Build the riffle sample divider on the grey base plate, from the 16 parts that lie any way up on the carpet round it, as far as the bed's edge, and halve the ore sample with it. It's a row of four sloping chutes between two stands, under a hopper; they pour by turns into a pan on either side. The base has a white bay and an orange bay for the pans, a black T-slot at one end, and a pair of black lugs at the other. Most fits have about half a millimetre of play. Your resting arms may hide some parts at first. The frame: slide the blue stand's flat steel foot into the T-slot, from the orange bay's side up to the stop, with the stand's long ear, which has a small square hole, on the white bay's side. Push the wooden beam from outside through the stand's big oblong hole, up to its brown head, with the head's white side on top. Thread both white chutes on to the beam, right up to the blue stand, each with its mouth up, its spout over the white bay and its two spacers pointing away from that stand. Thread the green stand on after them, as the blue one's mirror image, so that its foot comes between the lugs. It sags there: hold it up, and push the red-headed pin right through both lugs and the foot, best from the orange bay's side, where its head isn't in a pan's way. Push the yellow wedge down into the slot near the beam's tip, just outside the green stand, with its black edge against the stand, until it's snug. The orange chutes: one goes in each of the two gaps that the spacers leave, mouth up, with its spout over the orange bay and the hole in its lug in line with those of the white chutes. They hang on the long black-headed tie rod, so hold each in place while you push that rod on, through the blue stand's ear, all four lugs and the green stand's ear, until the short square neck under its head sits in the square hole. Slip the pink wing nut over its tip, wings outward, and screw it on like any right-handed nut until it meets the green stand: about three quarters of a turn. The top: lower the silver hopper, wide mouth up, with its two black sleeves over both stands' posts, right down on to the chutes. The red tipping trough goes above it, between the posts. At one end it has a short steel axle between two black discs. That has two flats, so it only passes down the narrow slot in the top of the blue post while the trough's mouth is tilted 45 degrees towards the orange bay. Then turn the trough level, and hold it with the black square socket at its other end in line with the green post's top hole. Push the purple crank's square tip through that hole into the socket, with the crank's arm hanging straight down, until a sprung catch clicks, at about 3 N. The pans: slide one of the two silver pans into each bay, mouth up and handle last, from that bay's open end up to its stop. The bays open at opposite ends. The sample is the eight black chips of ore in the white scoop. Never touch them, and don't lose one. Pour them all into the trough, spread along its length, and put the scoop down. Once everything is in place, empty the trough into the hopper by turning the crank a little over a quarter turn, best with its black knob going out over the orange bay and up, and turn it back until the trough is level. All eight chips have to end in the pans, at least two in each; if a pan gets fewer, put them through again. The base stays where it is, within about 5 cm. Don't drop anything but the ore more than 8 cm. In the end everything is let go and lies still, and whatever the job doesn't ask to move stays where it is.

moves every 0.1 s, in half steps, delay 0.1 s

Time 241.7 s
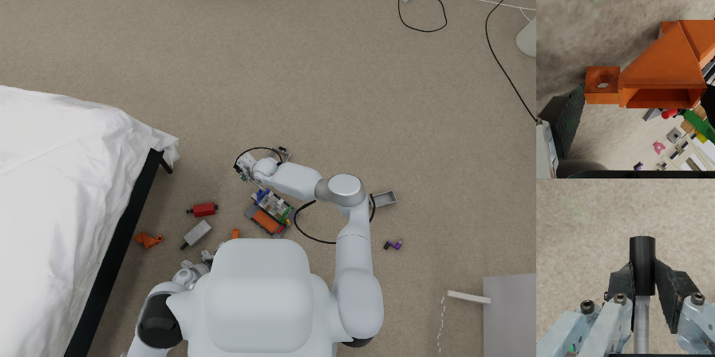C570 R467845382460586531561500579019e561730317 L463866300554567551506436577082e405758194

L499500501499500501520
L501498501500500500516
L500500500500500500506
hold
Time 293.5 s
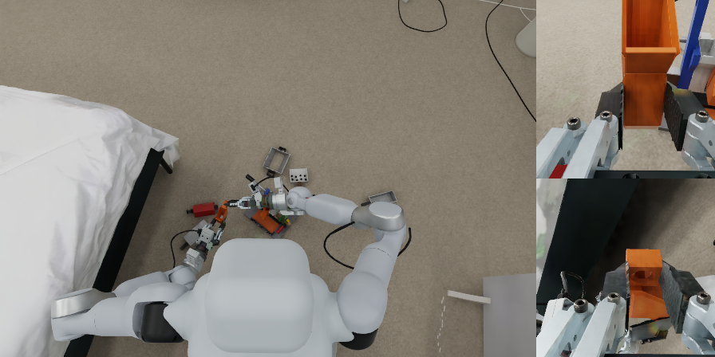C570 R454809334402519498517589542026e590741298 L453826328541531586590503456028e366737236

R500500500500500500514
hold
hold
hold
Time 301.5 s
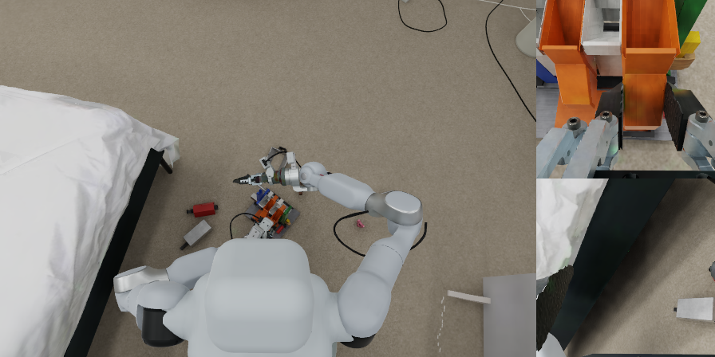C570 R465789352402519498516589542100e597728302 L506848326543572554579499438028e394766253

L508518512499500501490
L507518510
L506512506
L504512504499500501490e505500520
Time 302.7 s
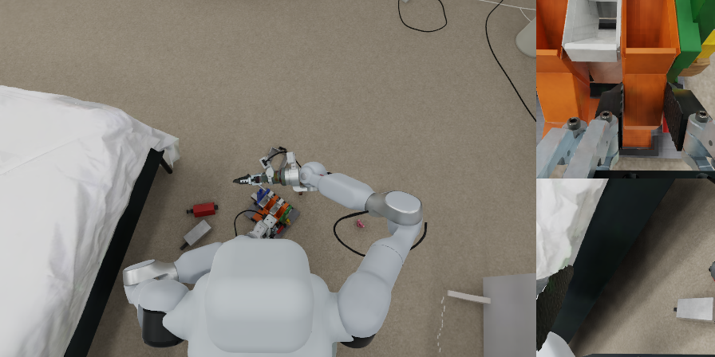C570 R465789352402519498516589542100e597728302 L509854330542573553579499438028e398768258

hold
R517524512503500494500
R533546524504500490500
R542560532505502487500
R525538520503502492500
R525536518503500492500
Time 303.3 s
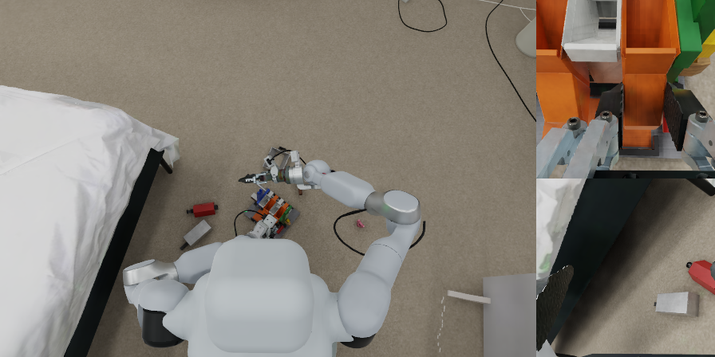C570 R471797357403525500522587544100e596728302 L509854330542573553579499438028e398768258

R532548522504500490500
R542560532505502487500
R526538519503500492500
R525540515503500492500
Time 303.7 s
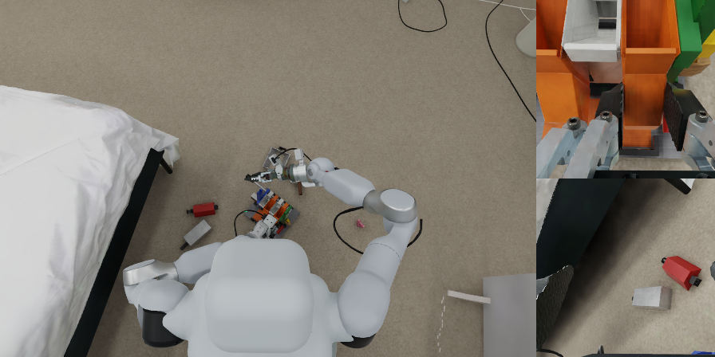C570 R477806361405531500528584547100e594729304 L509854330542573553579499438028e398768258

R532550522504500490500
R542562529505502487500
R528542518503502492500
R525540515503500492500
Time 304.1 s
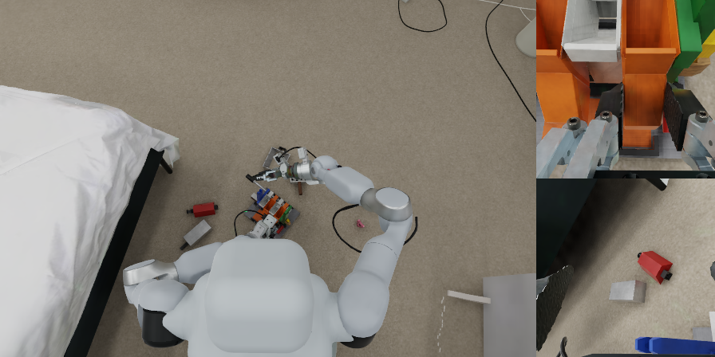C570 R483815366407537502533580550100e591730305 L509854330542573553579499438028e398768258

R532550519504500490500
R539558526505502487500
R529544516502502490500
R519532512502500493500
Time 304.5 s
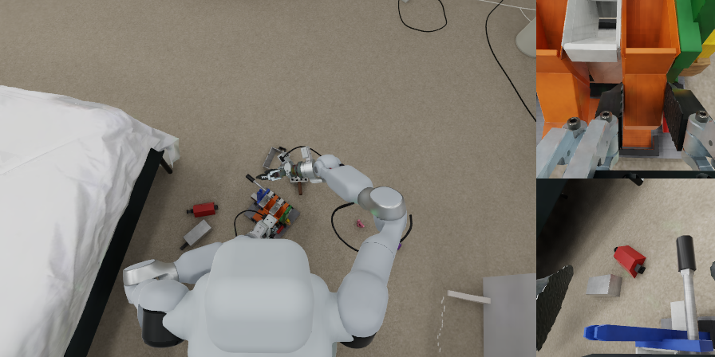C570 R489823370410543503538576552100e587732306 L509854330542573553579499438028e398768258

R520532509
R521532510503500494500
R520530509502502493500
R515522507
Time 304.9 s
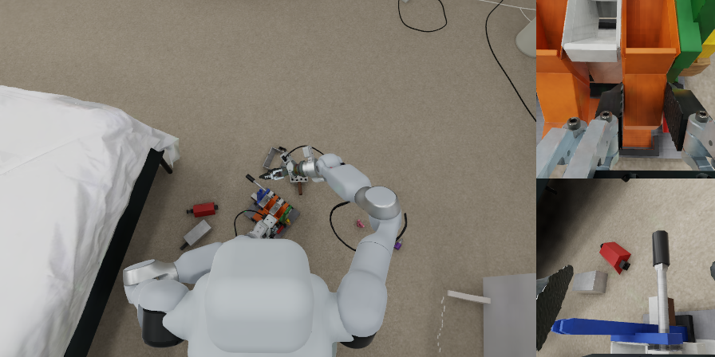C570 R492828373411546504541574554100e585734307 L509854330542573553579499438028e398768258

R511520503500500497500
R511520503
R508518503502500496500
R510518502
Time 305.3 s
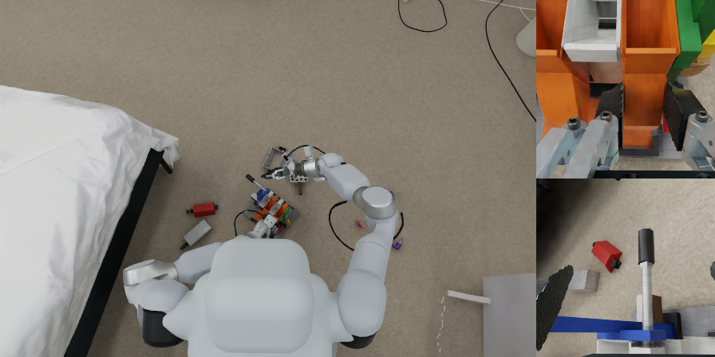C570 R494831374412548504542573554100e583735307 L509854330542573553579499438028e398768258

R510516502
R506512500
R503510497
R502506496
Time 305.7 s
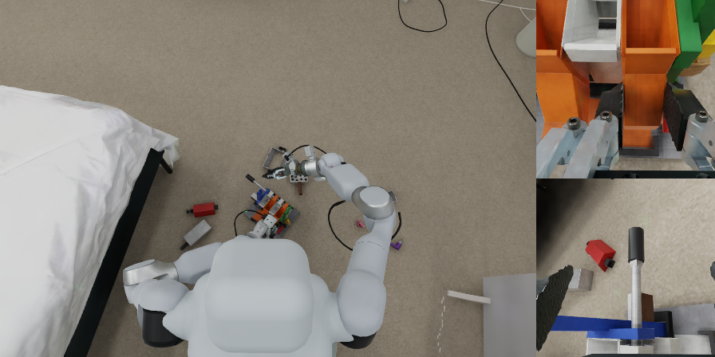C570 R495832375412548505543572554100e582736307 L509854330542573553579499438028e398768258

R502506496
R502506496
R502504496
hold
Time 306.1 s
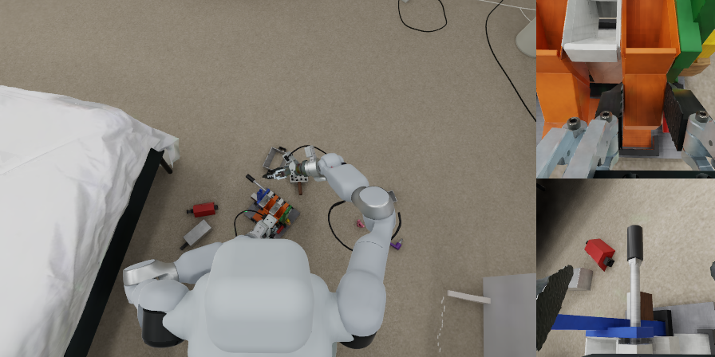C570 R495833374413548505543572554100e581736307 L509854330542573553579499438028e398768258

hold
hold
R487506501501500499460
R476514501501500499460
R467516501500500500460
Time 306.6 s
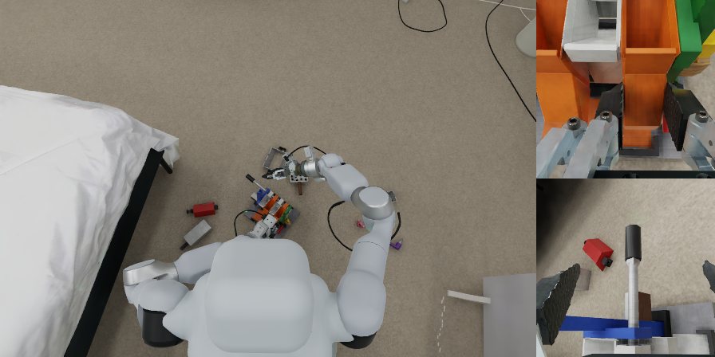C570 R493834374413549505543572555072e580737307 L509854330542573553579499438028e398768258

R470518503500502500463
R472516508500502500476
R470516506500502500487
R466518508
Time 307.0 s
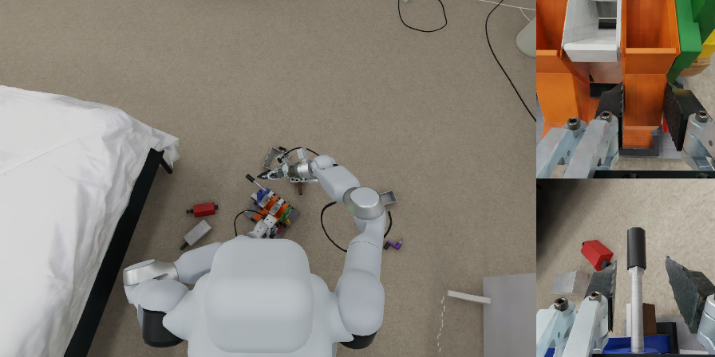C570 R486838374413549505543572554037e574740308 L509854330542573553579499438028e398768258

R467520506
R474512505
R480510505
R483508508
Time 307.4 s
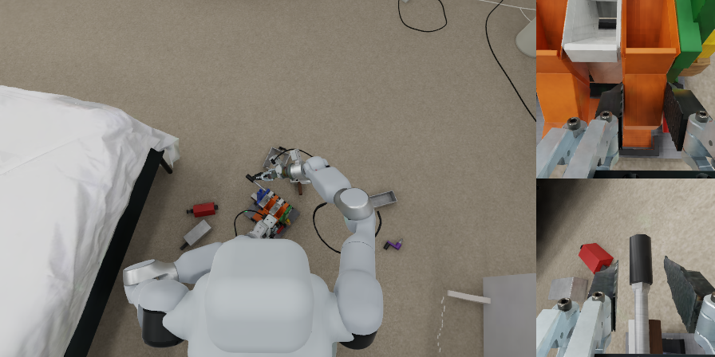C570 R481841375413549505544572554037e568743308 L509854330542573553579499438028e398768258

R480508505
R486506505
R489506505
R489506505
